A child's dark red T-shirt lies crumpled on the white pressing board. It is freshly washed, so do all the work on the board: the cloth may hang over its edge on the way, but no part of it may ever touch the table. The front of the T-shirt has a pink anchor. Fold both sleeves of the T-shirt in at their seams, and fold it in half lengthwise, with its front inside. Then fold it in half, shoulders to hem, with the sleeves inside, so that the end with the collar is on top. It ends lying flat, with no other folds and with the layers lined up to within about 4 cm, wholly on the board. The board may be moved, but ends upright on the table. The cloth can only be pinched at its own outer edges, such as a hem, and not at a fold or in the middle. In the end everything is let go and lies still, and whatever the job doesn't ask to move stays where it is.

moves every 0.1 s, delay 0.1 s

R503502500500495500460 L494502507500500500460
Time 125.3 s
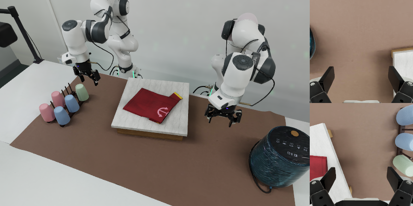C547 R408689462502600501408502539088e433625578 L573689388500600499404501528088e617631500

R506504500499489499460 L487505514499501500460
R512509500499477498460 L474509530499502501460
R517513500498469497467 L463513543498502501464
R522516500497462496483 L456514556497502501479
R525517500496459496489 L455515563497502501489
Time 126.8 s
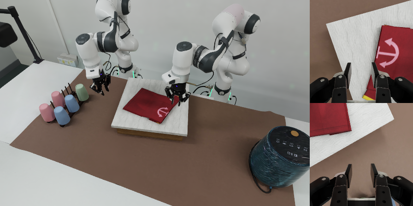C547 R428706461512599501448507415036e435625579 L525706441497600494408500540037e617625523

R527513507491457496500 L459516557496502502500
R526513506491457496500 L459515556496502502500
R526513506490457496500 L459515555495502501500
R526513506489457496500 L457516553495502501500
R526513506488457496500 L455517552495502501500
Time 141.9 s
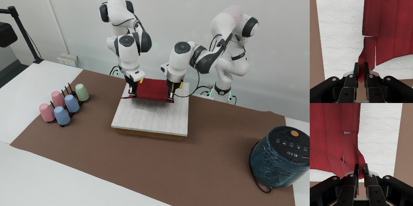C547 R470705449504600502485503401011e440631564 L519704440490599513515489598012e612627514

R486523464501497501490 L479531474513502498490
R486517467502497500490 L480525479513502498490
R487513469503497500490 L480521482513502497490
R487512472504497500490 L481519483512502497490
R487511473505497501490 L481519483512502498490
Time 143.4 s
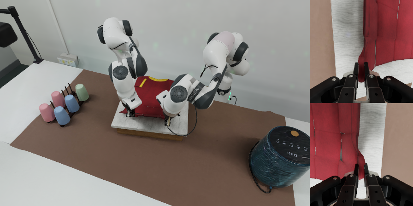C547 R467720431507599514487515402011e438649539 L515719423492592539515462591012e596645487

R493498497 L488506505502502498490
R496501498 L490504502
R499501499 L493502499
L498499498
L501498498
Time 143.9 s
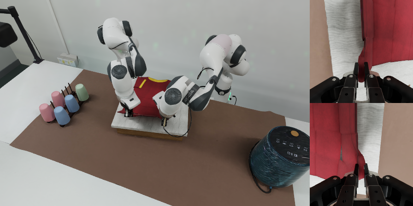C547 R465720430506599514488514402011e438650538 L511721425494591541517460590012e594648486

L503497499
L503498500
L502499501
L502500502
L502500502
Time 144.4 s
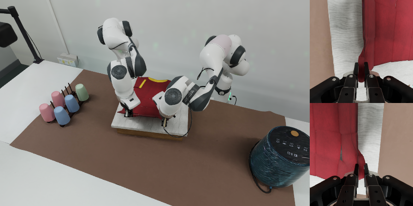C547 R465720430506599514488514402011e438650538 L511720424494591541516460590012e594648485

L502500502
L502500502
L502500502
R500500501500500500525 L502500502499500500525
R500500501500500500525 L502500501499500500525
R499500501500500500525 L502500501499500500525
R499500501500500500514 L501501500499500500516
hold
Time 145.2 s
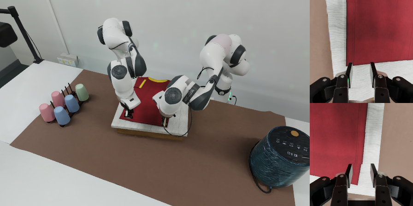C547 R465720430506599514488514402036e438650538 L512720425495591541516460590036e594648486

L499502499
L499502498
hold
hold
hold
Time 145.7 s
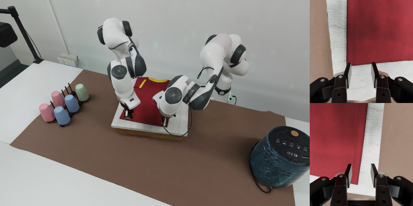C547 R465720430506599514488514402036e438650538 L512720425494591541516461591036e594647486

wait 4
R500494501 L500494499
R500488501 L500488498
R501482509500496500500 L505482505500505501500
R502477517499493500500 L509478513500510502500
R505482536499486499500 L518483532500521505500
R508490554498480499500 L525491549499529506500
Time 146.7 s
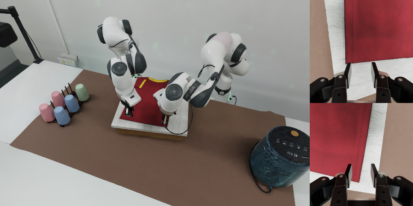C547 R466715433506599514495514401036e438646543 L513716426495592539523463590036e596644490

R510499571498475499500 L532500566499536507500
R511505582497473498500 L536505574498539509500
R510508588497472498500 L539508578497540510500
R508509590496472498500 L541509578495540510500
R506509589495472498500 L543510577493540510500
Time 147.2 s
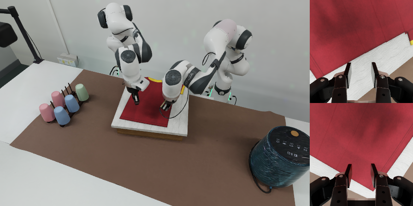C547 R472716458502599514533512406036e440632564 L523717450504592538567469568036e606632506

R506509587494472497500 L542510576492540510500
R506508585494473497500 L542510575490539510500
R507507583493473497500 L541509574490539510500
R509505581492472497500 L540509573488539510500
R511504579492472497500 L540508572487539511500
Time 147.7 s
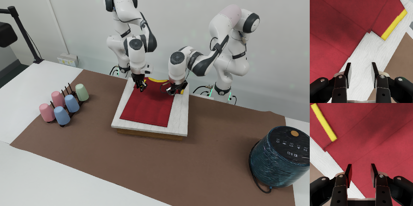C547 R475720486500599512564509424036e445623591 L534720475509596527593482532036e621624528

R512503579491472497500 L539507571486539511500
R513502578491472496500 L538507570485539512500
R512504569491475496500 L534508563486534511500
R511505561492478495500 L530509556487530511500
R509509542493485495500 L521513539491521509500
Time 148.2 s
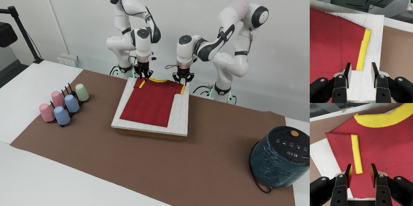C547 R480724517495600505589507455036e447626622 L549725503506600505598495481036e645628553

R507513526494490495500 L512516525495514507500
R507516511496495494500 L504518513498507505500
R508518503498498494500 L498520508501504503500
R509515499499500494500 L495517506502502502500
R511513498499500494500 L493515507503501502500
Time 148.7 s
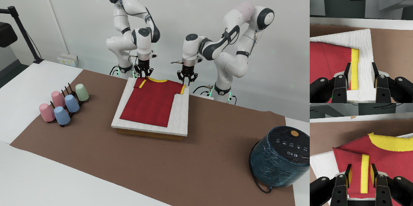C547 R478731524495600501593505463036e444629633 L554732508502600497596498471036e657633559

R513509498499500494500 L491510508503501502500
R515507498499500494500 L490507508503501502500
R516503497500500495500 L490503509504501501500
R516501497500500495500 L490501509504501501500
R516500497500500495500 L490500509504501501500
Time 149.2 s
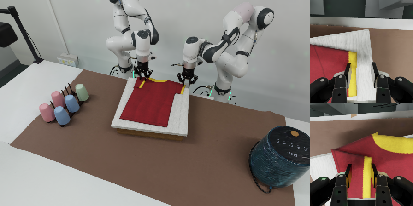C547 R478734525495600500593504463036e444629633 L554735507501600497596498471036e657633559

R516499497500500495500 L489499508504501501500
R516499497500500495500 L489499508504501502500
R516499497500500495500 L489498508503501502500
R513499497501500496500 L491498507
R509499497501500497500 L493498504
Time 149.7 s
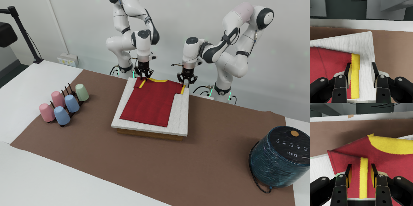C547 R480734524498600499593502463036e444629632 L553736509500600499595500470036e656632559

R505498497 L495497502
R503498497 L497498500
R502498498
hold
hold
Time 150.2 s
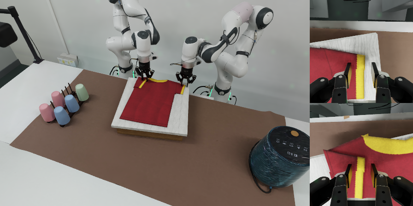C547 R482734523500600500593500463036e443628630 L551735510500600500595500470036e655632558

hold
hold
R499499501
R499499501
R499499501
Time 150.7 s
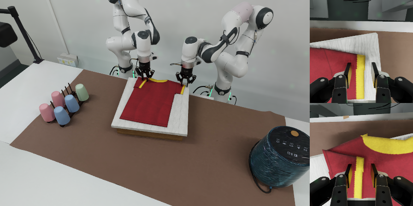C547 R482734523500600500593500463036e443628630 L551735510500600500595500470036e655632558

R499499501
R499499501
R499499501
R499499501
R499499501500500500464 L501500500500500499464
R499499501500500500464 L501500500500500499464
R499499501500500500465 L501499500500500499464
R499499501500500500482 L501499500500500500479
R499499501500500500489 L500499500500500500489
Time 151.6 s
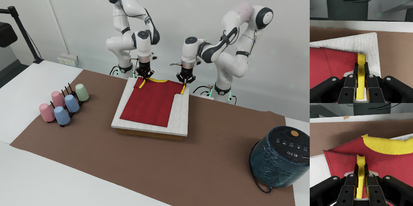C547 R482734524500600501593500463011e443628630 L552735510500600500595500470012e655632558

R499499501499500500489 L500499500500500500489
R499499500499500500489 L500499500500500500489
hold
hold
hold
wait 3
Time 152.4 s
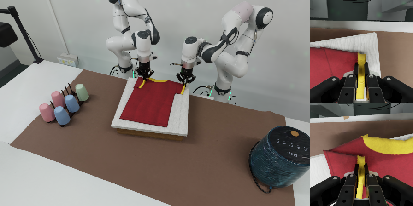C547 R482733523500600500593500463011e443628630 L552735510500600500595500470012e655632558

hold
R499502501
R499502501
R499502501
R499502501
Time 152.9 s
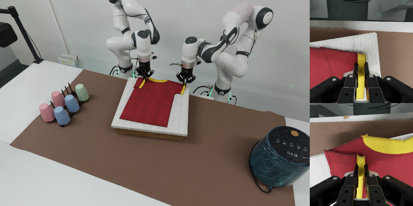C547 R482733523500600500593500463011e443628631 L552735510500600500595500470012e655632558

hold
hold
hold
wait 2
R500496499 L500496499
R499491499 L500491499
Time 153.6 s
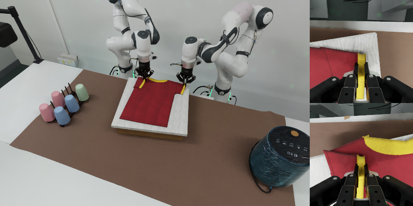C547 R482734524500600500593500463012e443629632 L552735510500600500595500470012e655632558

R498482499 L500482497
R496474500500499499490 L500474495
R494461500500497496490 L501462490500502502490
R491452500499495494490 L502453486500504503490
R488444500498493489490 L503446481500506504490
